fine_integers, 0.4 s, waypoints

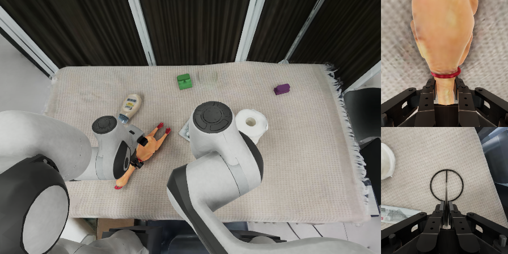R 287 -38 227, 1 -1 -100, -92 40 -1, 6. L 319 255 25, -10 0 -100, -54 -84 5, 25. Camera 118 -14 888, 40 4 -92, 4 -100 -3
28653,-3776,22733,-17200,26258,-210,561,31879,25452,2458,29862,-8847,-1489,2515

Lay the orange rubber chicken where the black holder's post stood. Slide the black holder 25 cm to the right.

28550,-3582,22532,-17140,26303,-109,3,31949,25463,2574,29887,-8862,-1319,1
